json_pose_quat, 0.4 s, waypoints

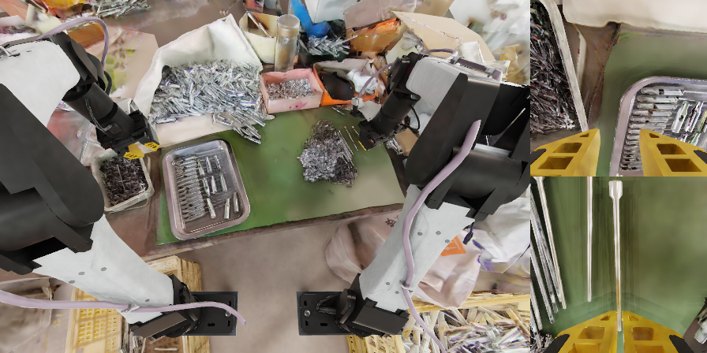R 411 -289 25, 0 0 -100, 40 -92 0, 2. L 349 293 98, 2 -13 -99, 44 -89 12, 27. Camera 56 7 550, 44 0 -90, 0 -100 0
{"right": {"position": [0.411, -0.289, 0.025], "rotation": [0.002, -0.979, -0.204, 0.000], "gripper": 0.002}, "left": {"position": [0.349, 0.293, 0.098], "rotation": [0.065, 0.972, 0.224, -0.005], "gripper": 0.027}}

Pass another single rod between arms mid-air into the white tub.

{"right": {"position": [0.404, -0.222, 0.093], "rotation": [0.113, -0.978, -0.177, -0.017], "gripper": 0.000}, "left": {"position": [0.370, 0.155, 0.120], "rotation": [0.307, 0.939, 0.155, 0.022], "gripper": 0.028}}
